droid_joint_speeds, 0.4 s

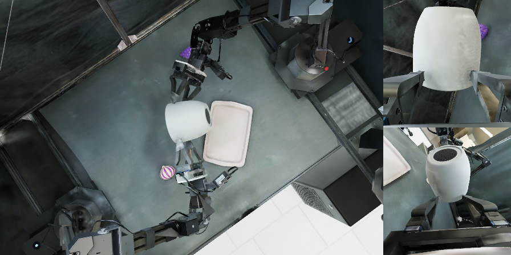R joints -42 22 26 -88 -77 -24, 121 -20 164, -60 79 -15, 24 35 91, 61. L joints -30 27 20 84 90 -68, 8 38 172, 90 -44 -8, -21 -27 -94, 61. Camera -18 26 1007, 6 -4 -100, -57 -82 0

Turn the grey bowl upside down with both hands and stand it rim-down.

[0.05, -0.32, -0.09, -0.57, 0.53, 1.45, 0.00, 0.17, -0.15, -0.23, -0.41, -0.21, -0.46, 0.00]
